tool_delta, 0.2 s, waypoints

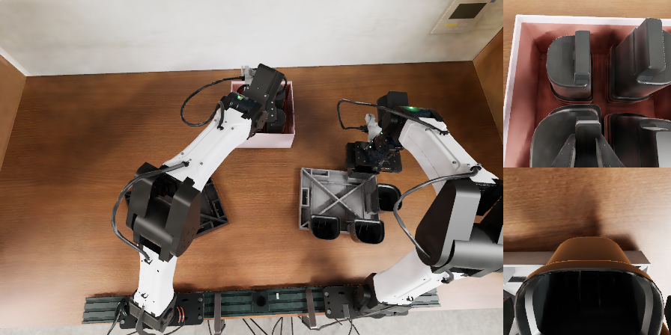R 308 710 286, 0 100 -2, 100 0 -10, 95. L 4 647 442, 2 78 63, 100 -2 1, 11. Camera 794, -1 93 37, 100 1 0

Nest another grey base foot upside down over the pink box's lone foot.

R500500500500500500501 L492497502501498501489
